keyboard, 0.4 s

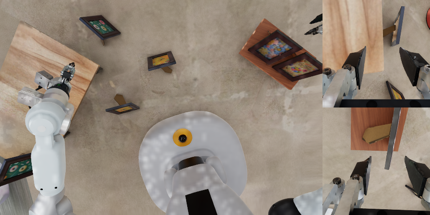R 551 780 138, -15 97 -19, -43 -24 -87, 45. L -361 767 -11, -13 88 45, 51 -33 79, 45. Camera 1162, -1 98 -21, 100 1 0

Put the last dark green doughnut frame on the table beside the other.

R> d2 f6 w3 i1 q1 L> d17 f74 w71 k3 e5 l2
